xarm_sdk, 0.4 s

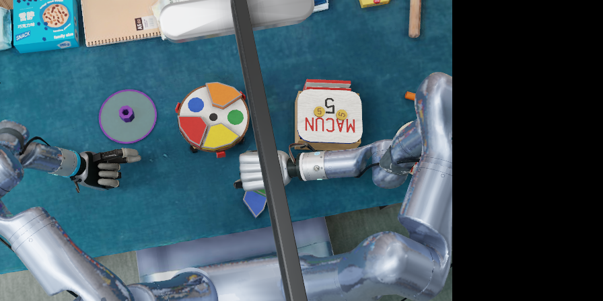R 248 -66 110, 3 1 -100, -3 100 1, 55, tips -12 94 129, -22 136 148, -29 85 92, -45 83 82, -60 78 70. L 340 199 117, 25 -97 0, 2 0 -100, 26, tips -3 94 114, 16 116 143, 19 66 66, 34 65 59, 50 71 53. Camera -5 43 1221, 28 -4 -96, -15 -99 0
right.set_servo_cartesian([247.8, -66.1, 110.4, 179.3, 1.8, -178.0])
right.set_gripper_position(491)
right.move_thumb(-11.6, 93.6, 129.5)
right.move_index(-22.3, 136.5, 147.8)
right.move_middle(-29.5, 84.8, 92.0)
right.move_ring(-45.0, 82.8, 82.0)
right.move_little(-60.0, 77.9, 70.3)
left.set_servo_cartesian([340.0, 198.9, 116.8, -89.9, 1.0, -165.7])
left.set_gripper_position(236)
left.move_thumb(-2.5, 93.7, 114.2)
left.move_index(16.1, 116.1, 143.0)
left.move_middle(18.7, 65.5, 66.3)
left.move_ring(33.8, 65.5, 59.1)
left.move_little(49.9, 71.2, 53.2)

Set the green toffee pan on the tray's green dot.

right.set_servo_cartesian([275.5, -62.2, 138.4, 178.3, 2.8, -179.6])
right.set_gripper_position(361)
right.move_thumb(-11.7, 93.0, 130.0)
right.move_index(-22.3, 136.8, 147.8)
left.set_servo_cartesian([340.1, 198.8, 117.0, -90.0, 1.0, -165.7])
left.set_gripper_position(279)
left.move_thumb(-2.6, 94.1, 113.4)
left.move_index(16.1, 116.0, 143.0)
